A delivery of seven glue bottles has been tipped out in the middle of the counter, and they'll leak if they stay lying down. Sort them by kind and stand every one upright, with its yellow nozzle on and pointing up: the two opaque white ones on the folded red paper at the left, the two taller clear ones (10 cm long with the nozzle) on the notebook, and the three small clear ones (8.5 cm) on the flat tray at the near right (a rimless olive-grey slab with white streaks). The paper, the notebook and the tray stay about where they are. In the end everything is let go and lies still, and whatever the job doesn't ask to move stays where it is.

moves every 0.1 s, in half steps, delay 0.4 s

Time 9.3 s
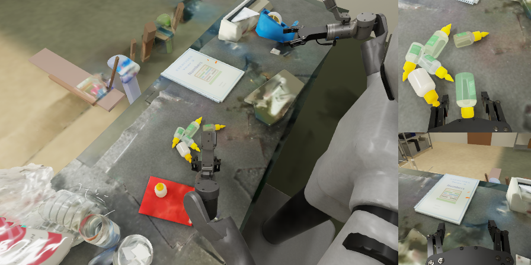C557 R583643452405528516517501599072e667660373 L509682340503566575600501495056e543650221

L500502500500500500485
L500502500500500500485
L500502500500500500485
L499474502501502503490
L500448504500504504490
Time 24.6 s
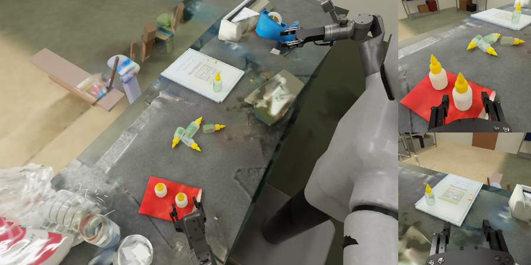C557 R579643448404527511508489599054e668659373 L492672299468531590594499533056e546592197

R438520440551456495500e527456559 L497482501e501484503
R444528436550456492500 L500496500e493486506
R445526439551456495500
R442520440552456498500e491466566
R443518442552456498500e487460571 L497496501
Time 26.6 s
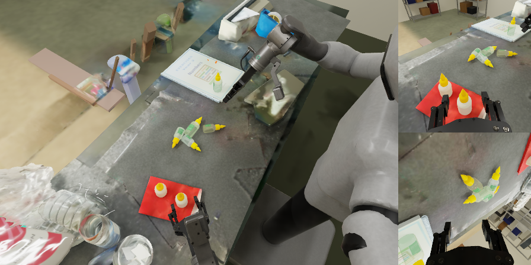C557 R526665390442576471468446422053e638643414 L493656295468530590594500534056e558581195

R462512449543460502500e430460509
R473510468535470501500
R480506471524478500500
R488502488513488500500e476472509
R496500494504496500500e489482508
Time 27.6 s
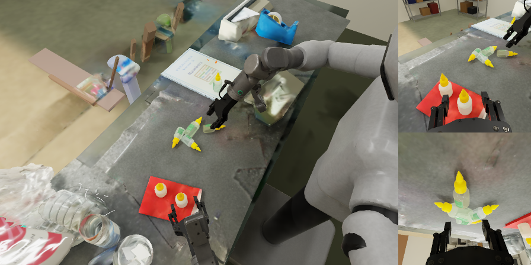C557 R512671372451587492517500401053e610633415 L493656295468530590594500534056e558581195

R498540504
R503562504499496497500e515502505
R502568501499494497500e514488513
R503556508
R502540505
R502522501500500500462e500478513
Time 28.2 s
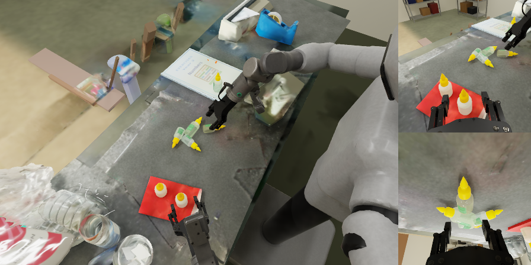C557 R511676373450586491518501402053e611635415 L493656295468530590594500534056e558581195

R502514501500500500462e496468518
R499502506502500501473
R499500502500500500485
R500500500500500500485
R500500500500500500485
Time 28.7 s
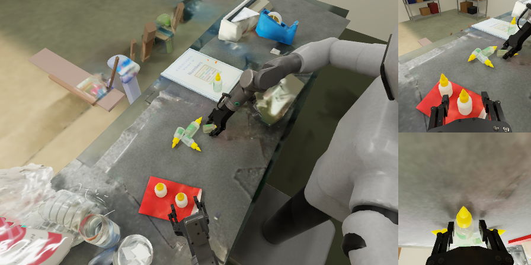C557 R512686373451587490520500402036e613632417 L493656295468530590594500534056e558581195

R504472502498502499490
R505444504495504497490
R519432516478520494490
R538438527462536491490e546454535
R548454538455546488490e566452538
R553464547458546485490
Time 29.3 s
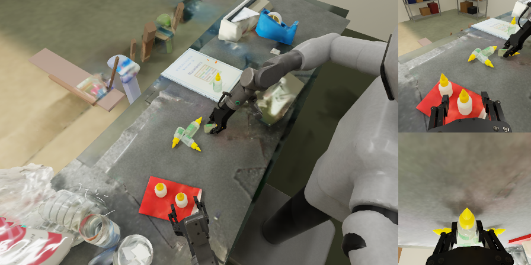C557 R513684373452587489519499402031e613629419 L493656295468530590594500534056e558581195

R556474542457546484490
R558482541457546484490
R561488540456548481490
R563488540456548481490
R565490541457546482490
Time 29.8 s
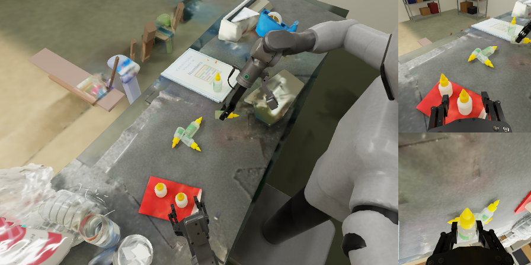C557 R524671379456586473485463408031e626621425 L493656295468530590594500534056e558581195

R565492541457548482490
R565496539456548481490
R566498538456548481490
R567500540457548480490
R568502538457548480490
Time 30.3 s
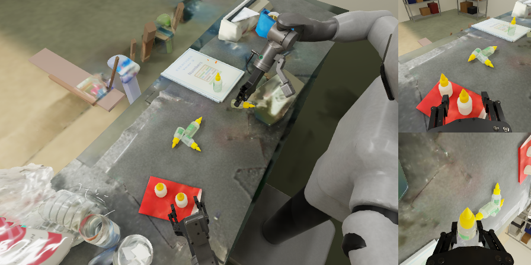C557 R539667388454578457445437445031e647614427 L493656295468530590594500534056e558581195

R568506538457548482490
R569508537458548481490
R570510535457548480490
R568510534456548481490
R568514534454546481490
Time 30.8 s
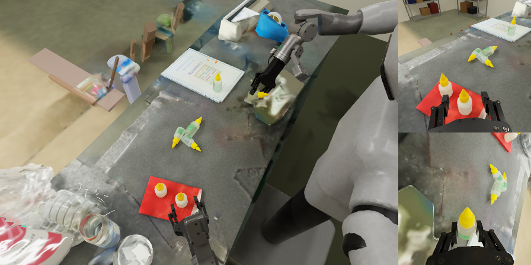C557 R553665395446567449424436496030e666603423 L493656295468530590594500534056e558581195

R565518535454546481490
R562524533456546481490e505448485
R560528532456546481490e498454490
R556542526458540481490
R550548521461536484490
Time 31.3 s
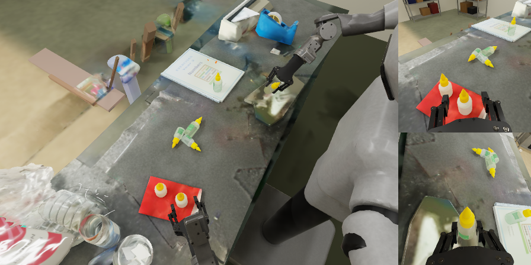C557 R569665405432554450427461556030e677588415 L493656295468530590594500534056e558581195

R532548513476522491490
R518548504487510494490
R504528500495504497490
R503510499
hold
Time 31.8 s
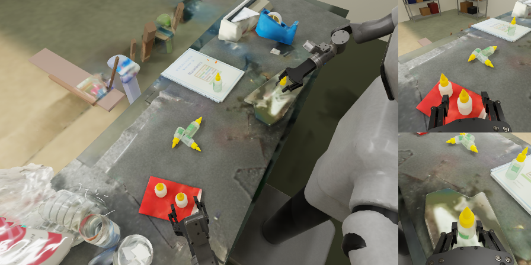C557 R581672412422547458451495587030e678581414 L493656295468530590594500534056e558581195

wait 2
R501508498
R500514500
R500516500
R500512500
R501508498500500500521
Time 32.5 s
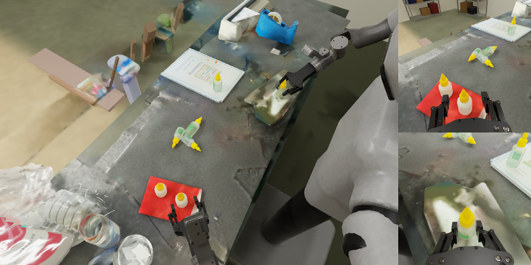C557 R583677413422547459453500589030e677584415 L493656295468530590594500534056e558581195

R499504497500500500521
R498502499500500500517
R501502498500500500505
R501502498
hold
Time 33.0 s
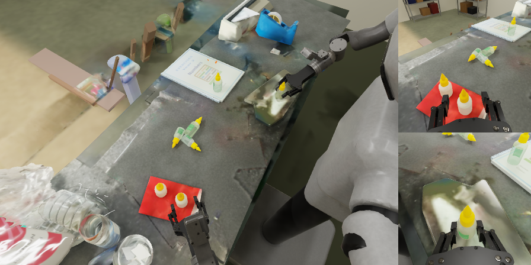C557 R583680413421547459454499589039e676585416 L493656295468530590594500534056e558581195

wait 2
R516482508
R534462518
R526432519504496497500
R508412511504490495500
R452422484507484494506
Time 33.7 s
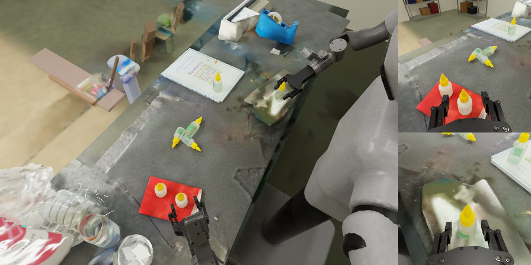C557 R583679413421546459453500588050e677584415 L493656295468530590594500534056e558581195

R409448459510478493506
R379470443508474497500
R372484447505476498500
R371494451503476499500
R369498454502478501500
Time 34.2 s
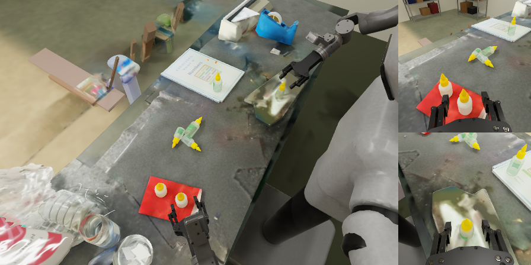C557 R582665412428552454446500584053e678578412 L493656295468530590594500534056e558581195

R368500456502480501500
R368502456503480499500
R366502457504480500500e361620510
R366504455503482499500e349592498
R369504454503484499500
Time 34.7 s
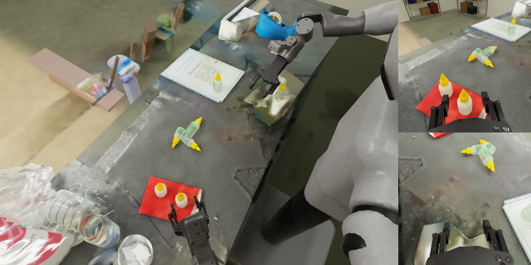C557 R553665399442558442430500571056e666604421 L493656295468530590594500534056e558581195

R371510455506484496500
R383510458506484496500
R394508462504486495500
R420506473504492497500
R439502478504494497500
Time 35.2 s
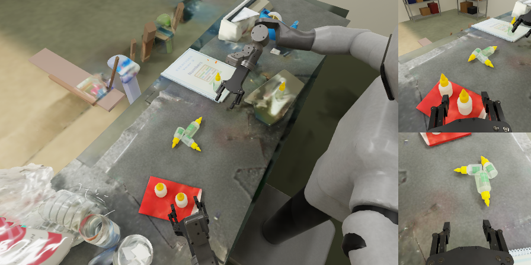C557 R521669388454562436419500558056e633628423 L493656295468530590594500534056e558581195

R470500493e465480495
R489496499e489482504
R498500508
R501500507
R500498504
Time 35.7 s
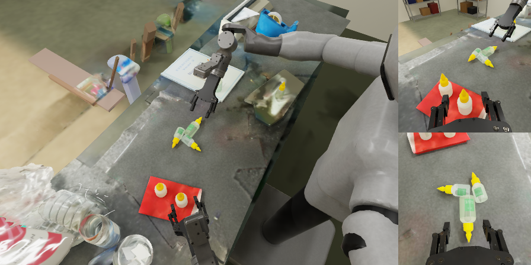C557 R501672380463566434414501550056e607628417 L493656295468530590594500534056e558581195

R500498504
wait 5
R493520490500502500500
R487540481
R487560467500502500500
R484566464
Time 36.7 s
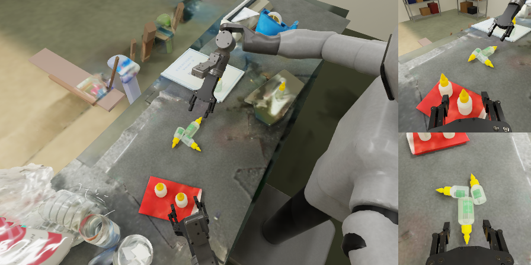C557 R500671380463566435413501550056e605626417 L493656295468530590594500534056e558581195

R489554471
R491538476
R495520487500502500464
R498512490500500500464
R501506494498500499474e498492504
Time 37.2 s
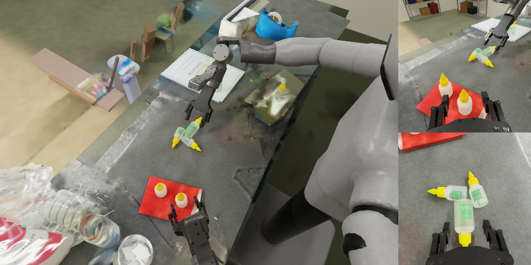C557 R497681377460566436415500552056e603630414 L493656295468530590594500534056e558581195

R502504496501500498485e497490505
R502504501503498499485
R502504501501500498485
hold
hold
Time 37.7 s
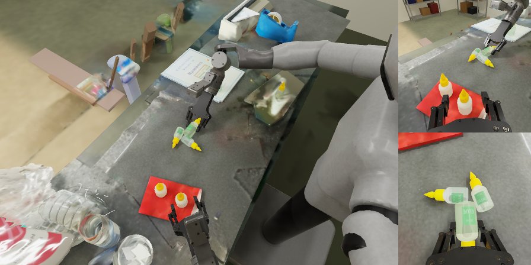C557 R496686373460565436415500553036e602631412 L493656295468530590594500534056e558581195

hold
hold
R503476499502498501490
R502450501
R503426537523490502490
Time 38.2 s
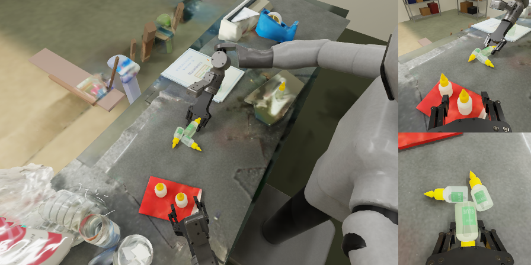C557 R496685374460566436415500553036e601631413 L493656295468530590594500534056e558581195

R505416569544482501490
R507424589556480502490
R509442595560478504490
R513458599561478502490
R512462601560478499490e494412513
R515468600559476497490e496414509
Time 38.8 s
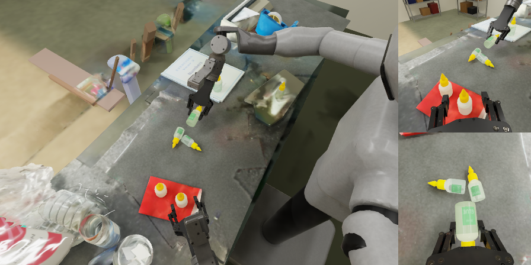C557 R498676380466576445412494546036e601622417 L493656295468530590594500534056e558581195

R516470607563476497490
R520476604562476496490
R524480600559476492490
R532490601560476490490
R535496600560476490490e517450506
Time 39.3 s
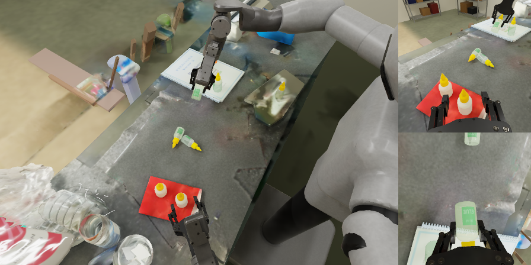C557 R501667405473595486405476519036e599602421 L493656295468530590594500534056e558581195

R541508596558476490490e519456507
R544512600559476488490
R542532584549480490490
R538546566542484491490
R527550537523490493490
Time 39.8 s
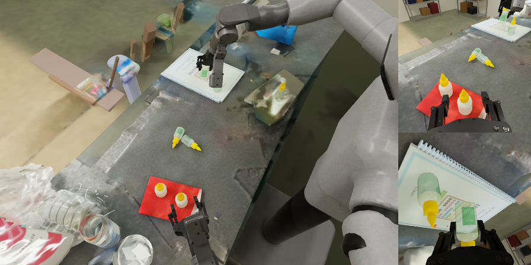C557 R507665431477592533403481485036e601592422 L493656295468530590594500534056e558581195

R516548512508496497490
R505524504e493496497
R504508502e493490497
R497492501
R497494501
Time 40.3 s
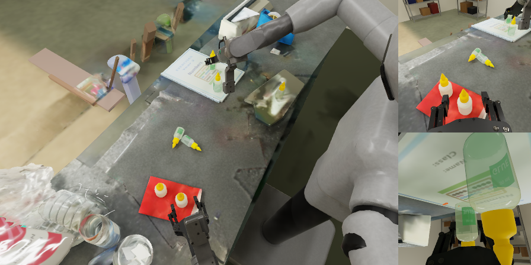C557 R516673451475573563406499465036e604591423 L493656295468530590594500534056e558581195

R498496499
R498496499
hold
hold
hold
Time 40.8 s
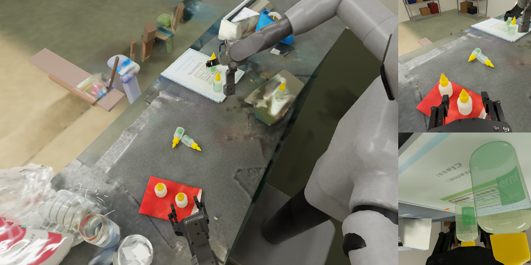C557 R517676451475573564406499465036e603590423 L493656295468530590594500534056e558581195

hold
R500506500
R500514500
R500516500
R500514500
R500508500501500498521
R502506501501500498521e492488494
R502506501500500500517e494488495
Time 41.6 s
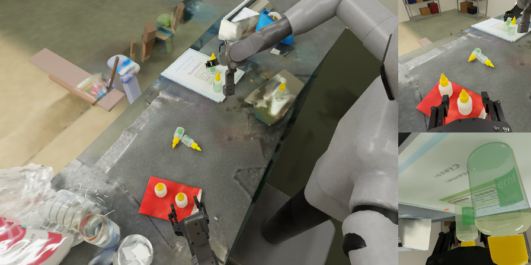C557 R516677451475573564406498465036e603590422 L493656295468530590594500534056e558581195

R498498504
hold
hold
hold
hold
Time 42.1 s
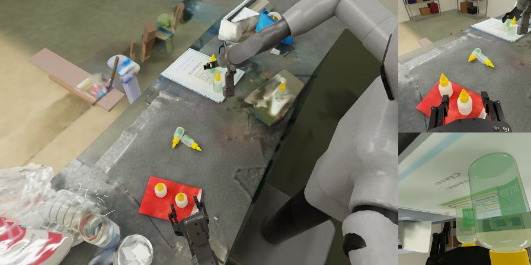C557 R516678451475573564406499465055e601590422 L493656295468530590594500534056e558581195

R508482482
R515462463
R502430439496494498500
R486412425491488496500
R455418408489480495500
R434438401489474495500e462452467
R433468385488472492500e449464458
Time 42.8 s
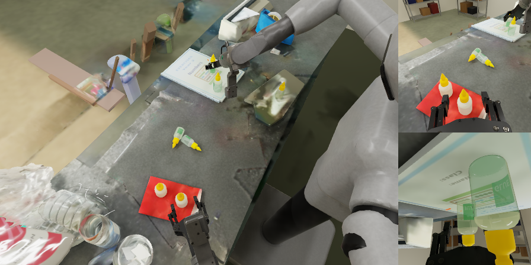C557 R518674446476573564407500464055e602587421 L493656295468530590594500534056e558581195

R441484382491472491500
R451506373490474493500
R459518370490478493500
R464526369489478490500
R467528368489478490500e442502444
